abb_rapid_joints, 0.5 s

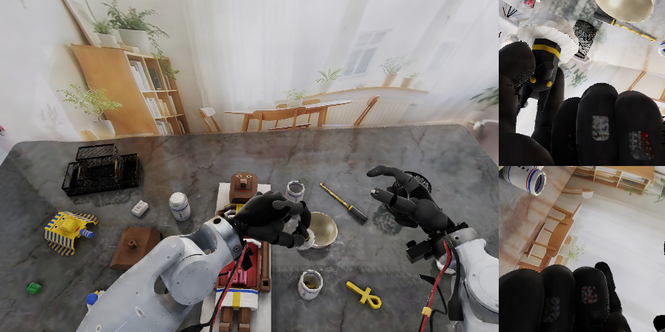R joints -105 -70 107 -100 0 -11 25, 452 -267 229, 34 93 17, -90 27 33, 58, tips -35 -112 221, -17 -182 209, -6 -114 116, 1 -118 100, 4 -112 83. L joints 82 -73 -50 -99 45 -8 -7, 378 -125 191, -33 -86 -39, 93 -37 3, 18, tips -10 155 192, -2 169 184, -14 134 98, -5 130 90, 3 129 80. Camera 98 -12 714, 66 -1 -75, -1 -100 0
T_ROB_R: MoveAbsJ [-104.6,-69.9,107.4,-99.7,-0.2,-10.8,25.3], vmax, fine, tool0;
T_ROB_R: g_MoveTo 58.3;
T_ROB_R: Set_thumb [-34.5,-112.1,220.5];
T_ROB_R: Set_index [-17.0,-182.1,208.7];
T_ROB_R: Set_middle [-5.7,-114.2,116.0];
T_ROB_R: Set_ring [1.1,-117.6,99.7];
T_ROB_R: Set_little [3.9,-112.4,82.8];
T_ROB_L: MoveAbsJ [81.8,-72.6,-50.4,-99.1,45.1,-8.1,-7.0], vmax, fine, tool0;
T_ROB_L: g_MoveTo 18.3;
T_ROB_L: Set_thumb [-9.7,154.6,192.4];
T_ROB_L: Set_index [-2.1,169.3,183.5];
T_ROB_L: Set_middle [-13.6,134.3,98.1];
T_ROB_L: Set_ring [-4.9,129.9,90.4];
T_ROB_L: Set_little [3.1,128.6,80.3];

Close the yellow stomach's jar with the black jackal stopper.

T_ROB_R: MoveAbsJ [-104.6,-69.6,107.5,-99.3,0.1,-11.3,25.4], vmax, fine, tool0;
T_ROB_R: g_MoveTo 61.0;
T_ROB_R: Set_thumb [-34.4,-112.1,220.5];
T_ROB_R: Set_middle [-5.8,-114.2,115.9];
T_ROB_L: MoveAbsJ [79.9,-72.3,-42.2,-101.0,57.9,-3.8,-12.0], vmax, fine, tool0;
T_ROB_L: g_MoveTo 0.0;
T_ROB_L: Set_thumb [-9.8,154.5,192.4];
T_ROB_L: Set_middle [-13.5,134.3,98.2];
